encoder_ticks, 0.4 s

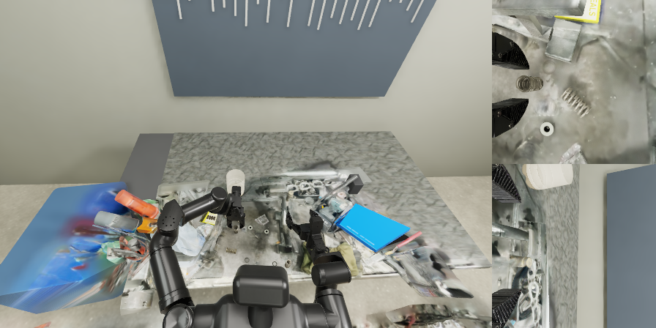R joints 1 -7 -12 -158 -21 78 0, 481 -234 226, 96 12 -27, 12 -99 -1, 105. L joints 84 153 76 -79 173 38 73, 476 80 76, 1 0 -100, -1 -100 0, 40. Camera -96 62 1199, 67 -3 -74, -1 -100 3
2054,1966,1910,247,1812,2937,2048,105,3001,3785,2913,1150,4014,2480,2884,40

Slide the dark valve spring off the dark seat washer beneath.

2054,1966,1910,247,1812,2937,2048,105,3014,3789,2909,1159,3997,2481,2869,41
